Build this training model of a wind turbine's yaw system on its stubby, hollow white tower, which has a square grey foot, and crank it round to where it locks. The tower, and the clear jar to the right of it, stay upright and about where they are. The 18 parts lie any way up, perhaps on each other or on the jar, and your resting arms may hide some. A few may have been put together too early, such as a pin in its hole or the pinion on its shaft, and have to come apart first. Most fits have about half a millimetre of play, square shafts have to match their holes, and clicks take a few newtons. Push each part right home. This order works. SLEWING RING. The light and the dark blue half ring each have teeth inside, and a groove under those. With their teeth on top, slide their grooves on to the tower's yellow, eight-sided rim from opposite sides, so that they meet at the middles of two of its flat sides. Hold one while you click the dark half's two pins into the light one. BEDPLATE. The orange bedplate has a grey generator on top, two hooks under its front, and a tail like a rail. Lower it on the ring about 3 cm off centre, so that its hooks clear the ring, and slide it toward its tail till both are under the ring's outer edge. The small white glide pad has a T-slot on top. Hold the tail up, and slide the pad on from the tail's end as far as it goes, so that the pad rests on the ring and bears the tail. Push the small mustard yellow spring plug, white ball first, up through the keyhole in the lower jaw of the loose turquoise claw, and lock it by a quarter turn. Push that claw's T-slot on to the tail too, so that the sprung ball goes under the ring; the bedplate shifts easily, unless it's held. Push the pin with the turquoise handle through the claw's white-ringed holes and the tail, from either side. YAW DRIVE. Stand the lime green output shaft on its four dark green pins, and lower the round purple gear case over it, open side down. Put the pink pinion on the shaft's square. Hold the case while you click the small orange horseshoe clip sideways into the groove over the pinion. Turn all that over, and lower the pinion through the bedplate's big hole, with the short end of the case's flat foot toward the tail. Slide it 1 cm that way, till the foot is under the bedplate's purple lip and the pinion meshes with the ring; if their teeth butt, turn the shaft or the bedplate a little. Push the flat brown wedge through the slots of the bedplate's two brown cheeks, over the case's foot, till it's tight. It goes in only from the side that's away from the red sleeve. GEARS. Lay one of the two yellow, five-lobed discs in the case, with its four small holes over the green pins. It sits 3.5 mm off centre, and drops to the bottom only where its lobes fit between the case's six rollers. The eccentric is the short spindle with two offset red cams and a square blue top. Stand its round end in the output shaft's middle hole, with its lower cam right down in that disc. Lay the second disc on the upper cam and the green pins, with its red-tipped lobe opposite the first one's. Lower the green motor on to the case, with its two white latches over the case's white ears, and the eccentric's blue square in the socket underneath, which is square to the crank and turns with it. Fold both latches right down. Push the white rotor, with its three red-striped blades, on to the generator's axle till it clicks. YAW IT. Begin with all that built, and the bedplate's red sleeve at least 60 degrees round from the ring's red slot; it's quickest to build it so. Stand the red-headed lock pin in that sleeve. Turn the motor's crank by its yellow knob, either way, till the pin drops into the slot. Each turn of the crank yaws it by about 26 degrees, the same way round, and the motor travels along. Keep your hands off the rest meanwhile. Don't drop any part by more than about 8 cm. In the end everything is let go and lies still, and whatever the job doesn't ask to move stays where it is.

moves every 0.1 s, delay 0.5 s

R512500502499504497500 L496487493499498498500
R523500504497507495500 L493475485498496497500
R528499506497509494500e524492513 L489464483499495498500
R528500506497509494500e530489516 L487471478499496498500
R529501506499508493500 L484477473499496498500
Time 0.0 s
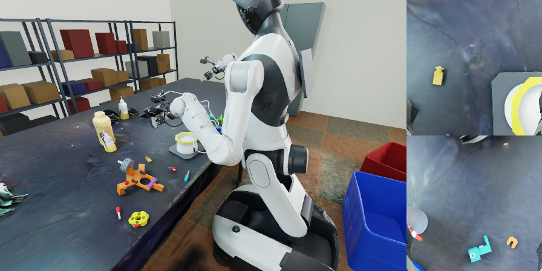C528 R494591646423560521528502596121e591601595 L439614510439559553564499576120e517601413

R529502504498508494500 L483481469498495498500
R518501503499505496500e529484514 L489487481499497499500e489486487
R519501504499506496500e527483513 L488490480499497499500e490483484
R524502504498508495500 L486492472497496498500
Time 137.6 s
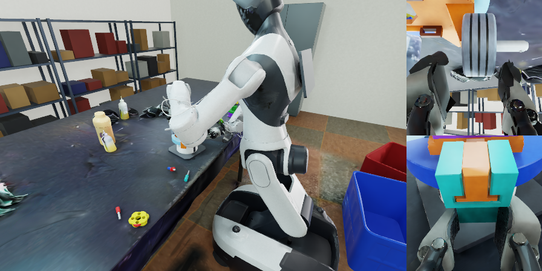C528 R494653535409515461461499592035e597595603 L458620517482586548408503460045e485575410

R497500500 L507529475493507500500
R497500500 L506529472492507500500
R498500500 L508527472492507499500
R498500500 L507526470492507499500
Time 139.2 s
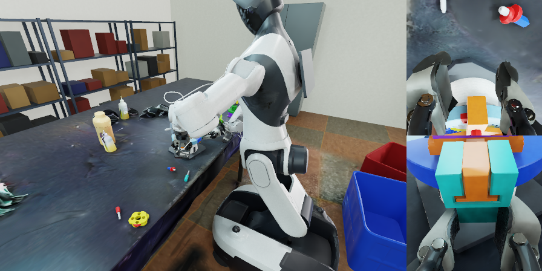C528 R494653535409515461461499592035e597595603 L471647473497599517400497502040e493556393

R497500500 L503511486497502499500
R497500500 L502509489498501499500
R498500500 L503508490498501499500
R498500500 L501506492498501500500
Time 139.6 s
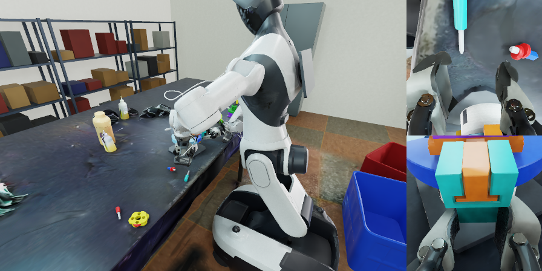C528 R494653535409515461461499592035e597595603 L474652463500600508400499509040e494552391

R497500500 L501505493498501500500
R497500500 L501505493
R498500500 L501506493498501500500
R498500500 L501505493
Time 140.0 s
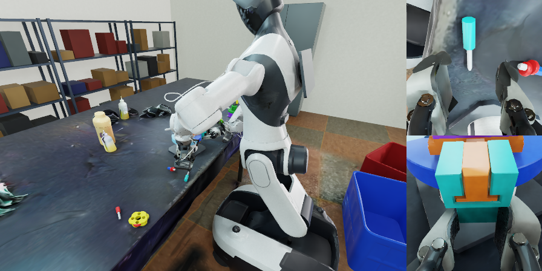C528 R494653535409515461461499592035e597595603 L476656458501600504401501512040e494553391

R497500500 L501503496
R497500500 L500501498
R498500500
R498500500
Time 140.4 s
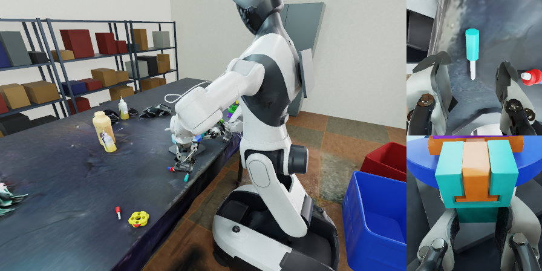C528 R494653535409515461461499592035e597595603 L476657456502600503401501513040e494553391

R497500500
R497500500
R498500500
R498500500
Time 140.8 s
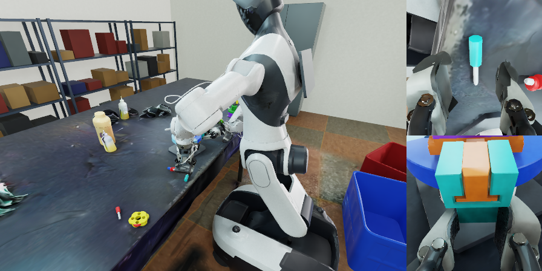C528 R494653535409515461461499592035e597595603 L477659455502600501401502514040e495553391

R498500500
R498500500
R497500500
R497500500
R498500500
R498500500 L500506500
R498500500 L500512500499501500500
R498500500 L502517501
R498500500 L502516501
R497500500 L502514500
R497500500 L503511500
R498500500 L503510500
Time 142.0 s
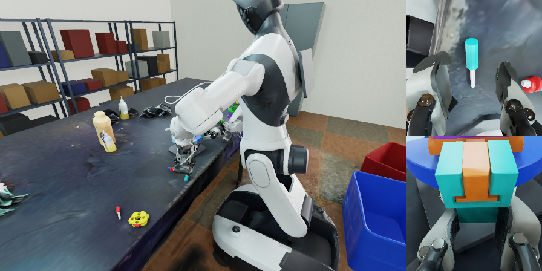C528 R494653535409515461461499592035e597595603 L476660454501600501401501514040e495554391

R498500500 L502509500
R498500500 L502506500
R498500500 L502505501
R498500500 L502506501
